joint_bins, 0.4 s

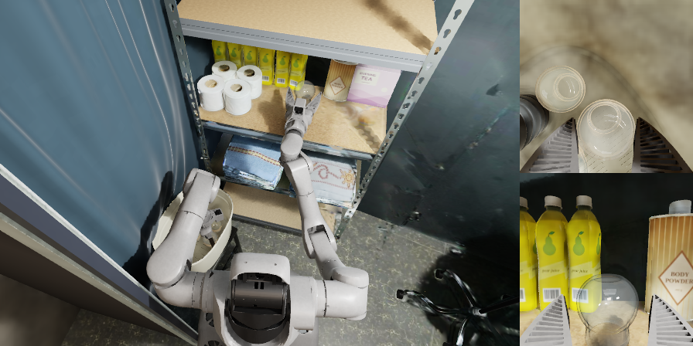R joints -14 3 -19 -104 14 -50 -39, 807 -131 684, 98 -17 -4, -17 -98 1, 116. L joints -43 -10 -160 -87 -132 -13 -22, 407 271 65, -4 -6 -100, -86 -50 7, 85. Camera -182 -8 1538, 56 3 -83, 6 -100 1

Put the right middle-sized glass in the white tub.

130 128 128 132 128 131 129 247 129 128 128 129 128 128 128 170
